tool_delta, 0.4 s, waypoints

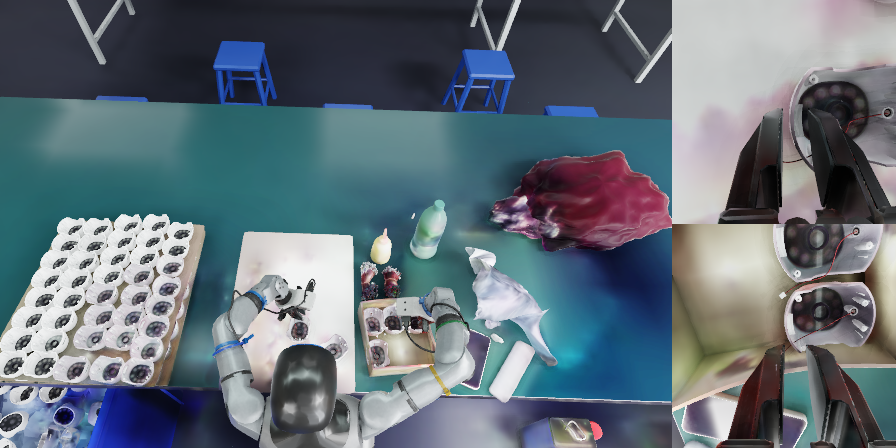R 263 1075 422, -9 99 5, 8 -4 100, 13. L -75 1138 462, 45 88 -16, -26 -4 -97, 14. Camera 1180, 2 82 57, 100 -2 0

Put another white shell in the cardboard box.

R500500500500500500501 L504503487500499499501
